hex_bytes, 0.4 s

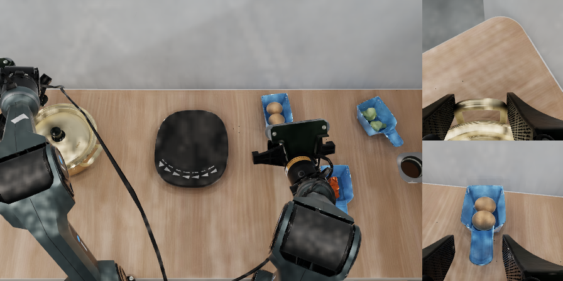R 159 908 454, -11 57 81, 99 -1 14, 47. L -411 896 495, -37 90 21, 47 -1 88, 53. Camera 976, 0 90 44, 100 0 0

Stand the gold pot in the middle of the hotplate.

80080080080080080089183D801782800800800E03
